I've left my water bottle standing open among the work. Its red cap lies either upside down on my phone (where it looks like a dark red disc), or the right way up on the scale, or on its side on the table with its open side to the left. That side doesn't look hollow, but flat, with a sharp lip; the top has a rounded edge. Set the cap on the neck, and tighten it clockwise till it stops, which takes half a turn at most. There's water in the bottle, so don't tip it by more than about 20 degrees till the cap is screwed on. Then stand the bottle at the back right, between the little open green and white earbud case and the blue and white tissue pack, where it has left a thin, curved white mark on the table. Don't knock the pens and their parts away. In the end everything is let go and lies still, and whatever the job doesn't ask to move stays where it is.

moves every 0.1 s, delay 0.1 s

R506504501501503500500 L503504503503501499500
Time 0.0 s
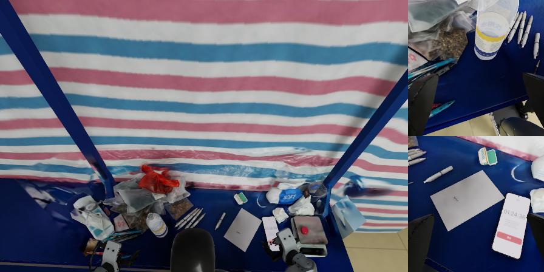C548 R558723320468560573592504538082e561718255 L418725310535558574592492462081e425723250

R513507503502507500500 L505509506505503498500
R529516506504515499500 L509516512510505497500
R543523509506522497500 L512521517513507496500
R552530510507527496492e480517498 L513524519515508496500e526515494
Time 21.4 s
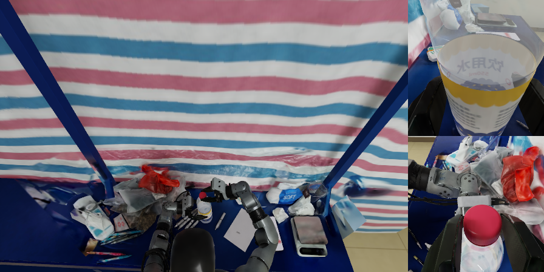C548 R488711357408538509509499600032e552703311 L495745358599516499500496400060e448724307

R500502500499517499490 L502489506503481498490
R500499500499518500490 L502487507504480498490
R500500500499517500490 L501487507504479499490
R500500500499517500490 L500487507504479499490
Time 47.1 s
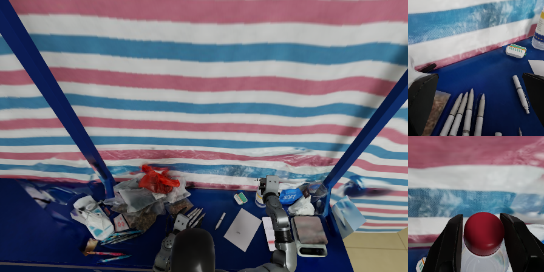C548 R566717382510537592599501489031e564709294 L480736349556520580582501442082e446740271

R500507498 L505506495497503500500
R500507498 L506505495498503499500
R500507498 L506505495498503499500
R500507498 L505505495497503500500e496499500
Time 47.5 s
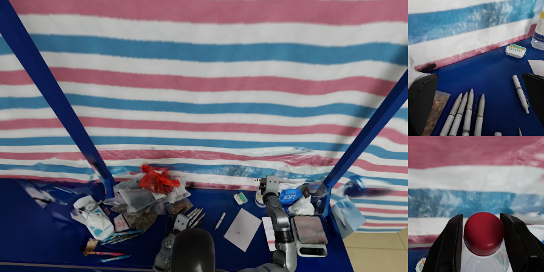C548 R566717382510537592599500489031e564709294 L480736349556520580582502442082e446740271

R500507498 L505507495497503500500e496499500
R500507498 L506506495497504499500
R500507498 L507505495497504499500
R499506498 L506507495496503499500
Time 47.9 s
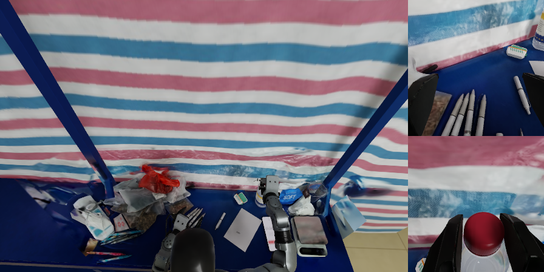C548 R566717382510537592599500489031e564709294 L479735349556519581582502443082e445740271

R500506498 L506507495497503500500
R499506498 L506505495497503499500
R499506498 L506505495497504499500
R500506498 L506506495497503499500
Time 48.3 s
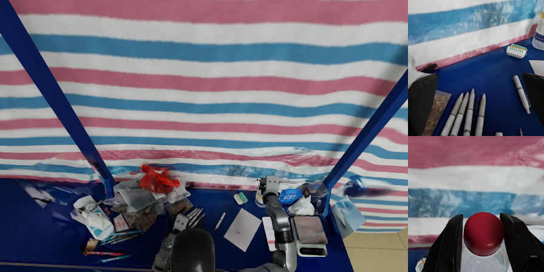C548 R566717382510537592599500489031e564709294 L479736349556520581582502443082e445740271

R500506498 L506505495497504499500
R500506498 L506506495497503500500
R500506498 L506506495497503500500
R500506498 L506506495497503500500
R500506498 L506505495498503499500
R500506498 L505505495498503499500
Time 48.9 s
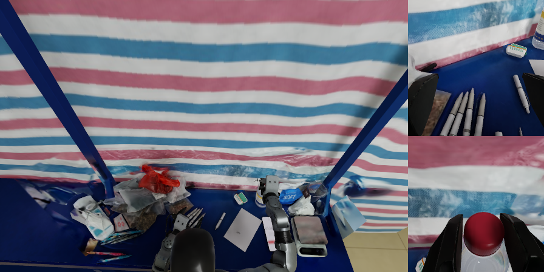C548 R565717382510537592599500489031e564709294 L480736349556520580582501443082e445740271

R500505498 L504504497498503499500
R500505499 L503505497498502500500
R500506499 L504505497497502500500
R500506499 L504504497498502500500
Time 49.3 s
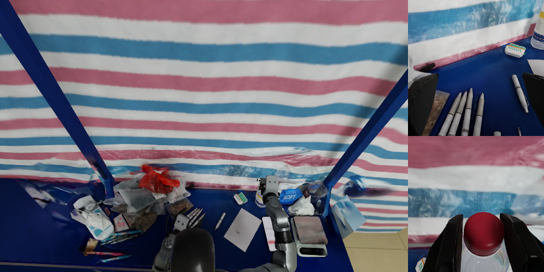C548 R565717382510537592599500489031e564709294 L480736348557520580582501442082e445740270

R500505499 L504504497498502500500
R500505499 L504502497
R500506498 L504502497
R500506498 L504502497
R500505499 L504502497
R500506499 L503503497
R500506499497500501540 L503503497
R500505499497500501540 L503503497
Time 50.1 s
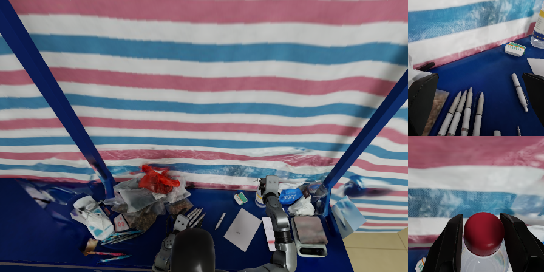C548 R565718382510537592599500489034e564709294 L480736348557521580581501442082e445740271

R500503499499500501540 L504503497
R499493502503500500524 L504503497
R499492502503500500510 L503503498
R499489503504500500500 L502503498
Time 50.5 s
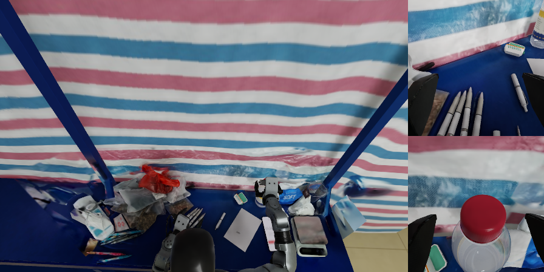C548 R566722381510542590599500489080e564710293 L480736348557521580581501442082e445740271

R499490503503500500500 L502503498
R499490503503500500500 L502502498
R498490503503499500500 L502503498
R498489498503499501500 L502503498
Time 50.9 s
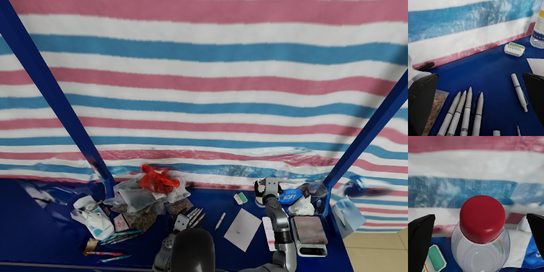C548 R566722381511542590599499489081e564710293 L480736348557521580581501442082e445740271

R497489494503499501500 L502503498
R497486482504500500500 L502503498
R495483474504499500500 L502503498
R493476468504499500500 L502503498
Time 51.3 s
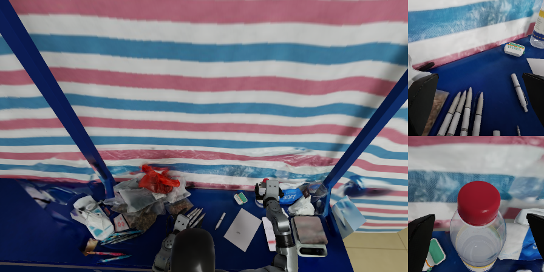C548 R566723376511543590599499488081e565711290 L480736348557521580581501442082e445740271

R492469468505499501500 L502502498
R492464471505499501500 L502502498
R493463474504498500500 L502503498
R494468482504498500500 L502502498
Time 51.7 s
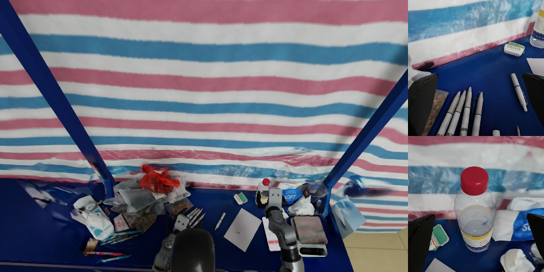C548 R565714363512541590599499488081e568711282 L480737348557521580581501442082e445740271

R496477487503499500500 L502502499
R497485493 L501502499
R498489495 L501502499
R498492498 L501502499
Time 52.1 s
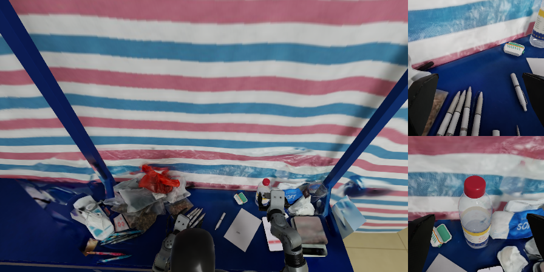C548 R565709360511540591599499488081e569709280 L480737348557521579581501442082e445740271

R499493499 L502502498
R499494501 L502502498
R499494501 L502501499
R499494501
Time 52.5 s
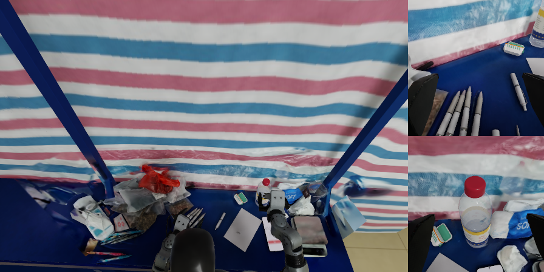C548 R565709360511540591599499488081e569709280 L480737348557521579581501441082e445740270

R499495501 L501501499
R499495501
R499495501
R499495501 L501501499
R499495501 L502501499
R499495501 L501501499
R499495501
R499495501
R499495501
R499495501
R499496501
R499496501
R499495501
R499496501
R499496501
R499496501
R499496501
R499496501
R499496501
R499497500
R500498500
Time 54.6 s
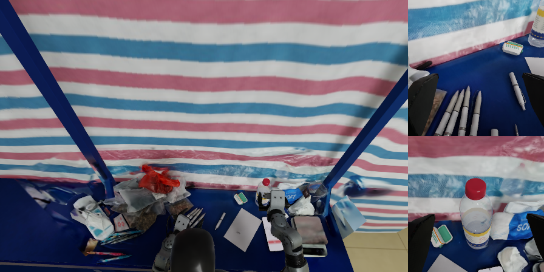C548 R564708360511539591599499488081e569709280 L481737348558521579581500441082e445740270

hold
hold
hold
hold
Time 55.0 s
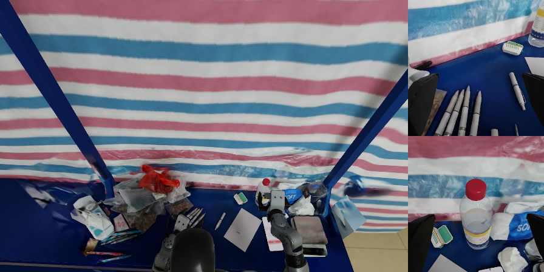C548 R564708360511539591599499488081e569709280 L481737348558521579581500441082e445740270

hold
hold
hold
hold
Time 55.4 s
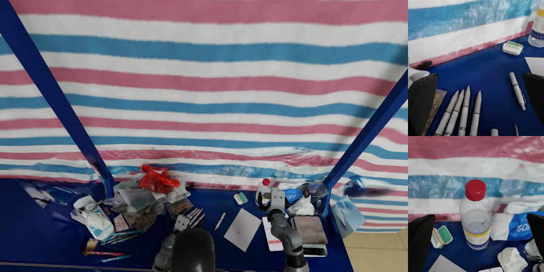C548 R564708360511539591599499488081e569709280 L481737348558521579581500441082e445740270

hold
hold
hold
hold
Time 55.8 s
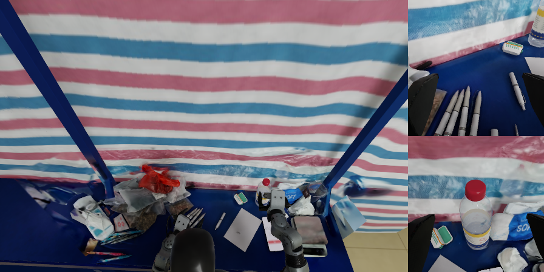C548 R564708360511539591599499488081e569708280 L481737348558521579581500441082e445740270

done
